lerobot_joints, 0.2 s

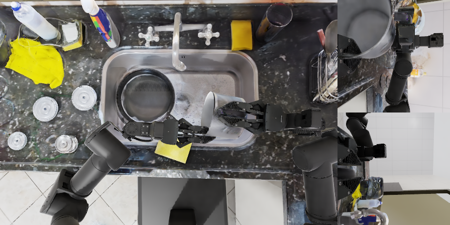R joints 4 -36 -8 -119 -51 15 69, 376 -117 378, 10 98 17, 99 -10 -1, 21. L joints -15 32 -31 -129 27 32 -52, 310 -93 285, -8 -98 -17, -100 8 -1, 6. Camera 291 -3 1017, 13 6 -99, 0 -100 -6
{"right_j1.pos": 4.3, "right_j2.pos": -36.4, "right_j3.pos": -8.3, "right_j4.pos": -119.1, "right_j5.pos": -50.6, "right_j6.pos": 15.5, "right_j7.pos": 68.5, "right_grip.pos": 20, "left_j1.pos": -15.2, "left_j2.pos": 32.0, "left_j3.pos": -30.6, "left_j4.pos": -128.6, "left_j5.pos": 26.9, "left_j6.pos": 32.3, "left_j7.pos": -52.5, "left_grip.pos": 6}

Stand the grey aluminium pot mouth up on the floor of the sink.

{"right_j1.pos": 4.3, "right_j2.pos": -36.4, "right_j3.pos": -8.3, "right_j4.pos": -119.1, "right_j5.pos": -50.6, "right_j6.pos": 15.5, "right_j7.pos": 68.6, "right_grip.pos": 0, "left_j1.pos": -15.0, "left_j2.pos": 32.0, "left_j3.pos": -30.6, "left_j4.pos": -128.8, "left_j5.pos": 26.9, "left_j6.pos": 32.3, "left_j7.pos": -52.3, "left_grip.pos": 0}
